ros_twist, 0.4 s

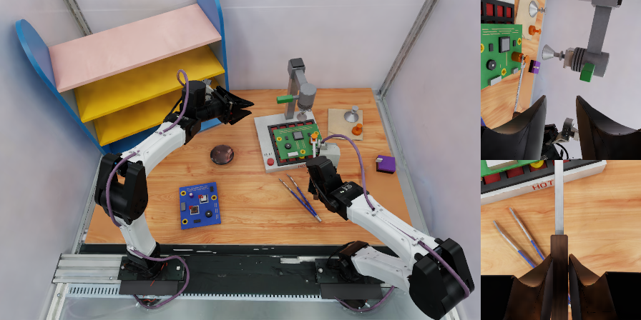R 262 -219 114, 76 -6 -65, -8 -100 -1, 16. L 442 6 268, 59 -74 -31, 20 -24 95, 31. Camera -180 -12 966, 52 4 -85, 2 -100 -4

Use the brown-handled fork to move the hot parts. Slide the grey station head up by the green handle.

right_twist: {linear: {x: 0.025, y: -0.003, z: 0.008}, angular: {x: -0.02, y: 0.02, z: 0.00}}
right_gripper: {position: 0.000}
left_twist: {linear: {x: 0.000, y: 0.000, z: 0.000}, angular: {x: 0.00, y: 0.00, z: 0.00}}
left_gripper: {position: 0.030}
